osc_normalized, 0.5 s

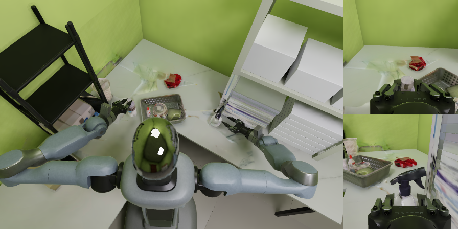R 459 -384 123, 66 67 -34, 71 -70 0, 49. L 486 219 250, 83 -35 -44, -39 -92 0, 27. Camera -179 -41 1287, 49 0 -87, 5 -100 2

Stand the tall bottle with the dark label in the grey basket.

[0.000, 0.000, 0.000, 0.000, 0.000, 0.000, 0.07, -0.068, -0.581, 0.029, 0.000, -0.001, -0.025, 1.00]
